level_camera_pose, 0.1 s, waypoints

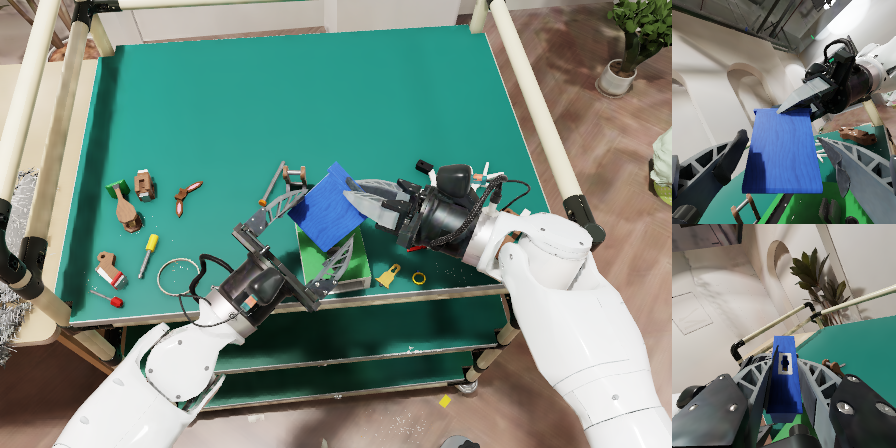R 24 570 395, -92 -1 40, 34 49 80, 28. L -15 606 364, 70 -18 69, 69 45 -57, 85. Camera 746, 1 86 51, 100 -1 0
R506643349408499540534549580028 L496651341570482569569545443085

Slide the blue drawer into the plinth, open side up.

R507642349409500541536548580000 L493651339571485569565551444080
